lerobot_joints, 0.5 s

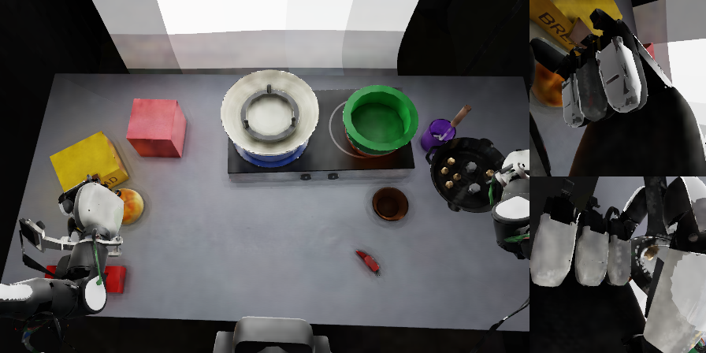R joints -50 -40 55 -78 -48 30, 382 -471 120, 2 2 -100, -87 49 0, 15, tips 44 92 64, 46 50 70, 26 75 5, 39 74 -10, 51 73 -28. L joints 74 -46 42 123 66 -36, 359 405 90, 12 56 -82, 97 -23 -1, 0, tips 21 -84 72, 19 -57 73, 18 -73 13, 35 -73 3, 51 -72 -7. Camera 150 -8 870, 36 4 -93, 2 -100 -4
{"right_j1.pos": -49.5, "right_j2.pos": -39.8, "right_j3.pos": 54.9, "right_j4.pos": -77.6, "right_j5.pos": -47.9, "right_j6.pos": 30.0, "right_grip.pos": 16, "right_thumb_x.pos": 44.4, "right_thumb_y.pos": 92.0, "right_thumb_z.pos": 64.4, "right_index_x.pos": 46.0, "right_index_y.pos": 50.0, "right_index_z.pos": 70.4, "right_middle_x.pos": 25.7, "right_middle_y.pos": 74.6, "right_middle_z.pos": 4.9, "right_ring_x.pos": 39.1, "right_ring_y.pos": 74.2, "right_ring_z.pos": -9.8, "right_little_x.pos": 51.4, "right_little_y.pos": 73.0, "right_little_z.pos": -27.9, "left_j1.pos": 74.2, "left_j2.pos": -46.0, "left_j3.pos": 42.0, "left_j4.pos": 122.8, "left_j5.pos": 66.0, "left_j6.pos": -36.1, "left_grip.pos": 0, "left_thumb_x.pos": 20.9, "left_thumb_y.pos": -83.7, "left_thumb_z.pos": 71.9, "left_index_x.pos": 19.5, "left_index_y.pos": -57.0, "left_index_z.pos": 72.9, "left_middle_x.pos": 17.5, "left_middle_y.pos": -73.0, "left_middle_z.pos": 13.2, "left_ring_x.pos": 34.6, "left_ring_y.pos": -72.6, "left_ring_z.pos": 2.8, "left_little_x.pos": 51.3, "left_little_y.pos": -71.7, "left_little_z.pos": -7.1}

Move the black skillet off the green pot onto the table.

{"right_j1.pos": -70.0, "right_j2.pos": -49.0, "right_j3.pos": 62.4, "right_j4.pos": -89.8, "right_j5.pos": -47.2, "right_j6.pos": 54.9, "right_grip.pos": 0, "right_thumb_x.pos": 44.4, "right_thumb_y.pos": 92.0, "right_thumb_z.pos": 64.4, "right_index_x.pos": 46.0, "right_index_y.pos": 50.0, "right_index_z.pos": 70.4, "right_middle_x.pos": 25.7, "right_middle_y.pos": 74.6, "right_middle_z.pos": 4.9, "right_ring_x.pos": 39.1, "right_ring_y.pos": 74.2, "right_ring_z.pos": -9.8, "right_little_x.pos": 51.4, "right_little_y.pos": 73.0, "right_little_z.pos": -27.9, "left_j1.pos": 74.2, "left_j2.pos": -46.0, "left_j3.pos": 42.0, "left_j4.pos": 122.8, "left_j5.pos": 66.0, "left_j6.pos": -36.1, "left_grip.pos": 0, "left_thumb_x.pos": 20.9, "left_thumb_y.pos": -83.6, "left_thumb_z.pos": 71.8, "left_index_x.pos": 19.5, "left_index_y.pos": -56.9, "left_index_z.pos": 72.9, "left_middle_x.pos": 17.5, "left_middle_y.pos": -73.0, "left_middle_z.pos": 13.2, "left_ring_x.pos": 34.6, "left_ring_y.pos": -72.6, "left_ring_z.pos": 2.8, "left_little_x.pos": 51.3, "left_little_y.pos": -71.7, "left_little_z.pos": -7.1}
